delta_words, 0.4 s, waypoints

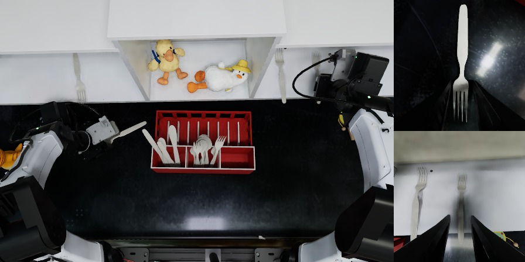R 346 709 339, 3 78 63, 100 1 -6, 33. L -295 834 199, 36 90 22, 49 2 -87, 38. Camera 848, -2 96 27, 100 2 0

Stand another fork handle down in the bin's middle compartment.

R close 1 L down 6 near 2 tipnear 1 close 16
